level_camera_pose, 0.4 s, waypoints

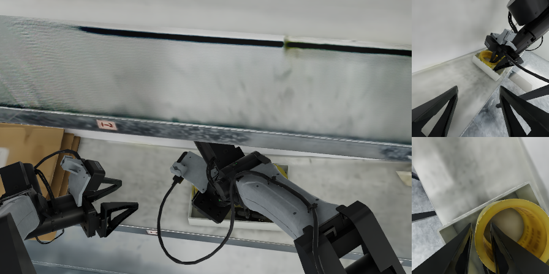R -38 875 385, -34 92 22, 53 -1 85, 32. L -197 810 370, 81 38 44, 55 -28 -78, 72. Camera 899, -4 85 52, 100 5 0
R490719346466592522553499585032 L451703343581538544555472422072

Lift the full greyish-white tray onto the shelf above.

R494702343454581537555493583032 L466702345581537546557471423072
